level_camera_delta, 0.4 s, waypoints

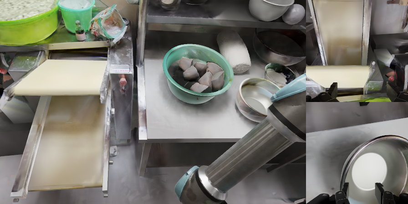R 743 707 584, -27 95 14, -95 -29 14, 50. L -398 440 342, -5 88 48, -100 -1 -9, 87. Camera 875, 9 81 58, 99 -11 0

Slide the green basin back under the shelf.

R347493452537496478490 L500500500500500500501
